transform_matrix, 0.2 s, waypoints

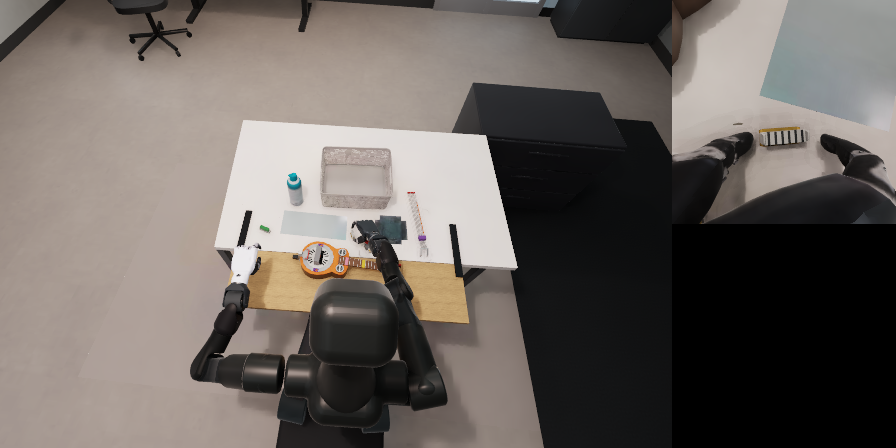R 629 -13 22, 7 51 -86, 94 24 22, 48, tips -17 86 169, -16 155 178, -33 104 137, -39 104 115, -53 104 115. L 419 338 178, 51 -43 -75, 82 -2 57, 31, tips 42 107 148, 42 164 146, 50 116 106, 63 116 91, 86 113 82. Camera -88 29 1286, 52 3 -86, 8 -100 2
right matrix: -0.320 0.945 0.071 0.629 0.828 0.243 0.505 -0.013 0.460 0.220 -0.860 0.022; gripper: 0.048; thumb: -0.017 0.086 0.169; index: -0.016 0.155 0.178; middle: -0.033 0.104 0.137; ring: -0.039 0.104 0.115; little: -0.053 0.104 0.115
left matrix: 0.260 0.822 0.506 0.419 0.903 -0.021 -0.429 0.338 -0.342 0.569 -0.748 0.178; gripper: 0.031; thumb: 0.042 0.107 0.148; index: 0.042 0.164 0.146; middle: 0.050 0.116 0.106; ring: 0.063 0.116 0.091; little: 0.086 0.113 0.082

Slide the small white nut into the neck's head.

right matrix: -0.320 0.945 0.071 0.629 0.828 0.243 0.506 -0.014 0.460 0.221 -0.860 0.022; gripper: 0.045; thumb: -0.017 0.087 0.169; index: -0.016 0.156 0.178
left matrix: 0.260 0.822 0.507 0.419 0.903 -0.021 -0.429 0.338 -0.342 0.569 -0.748 0.178; gripper: 0.036; thumb: 0.042 0.108 0.148
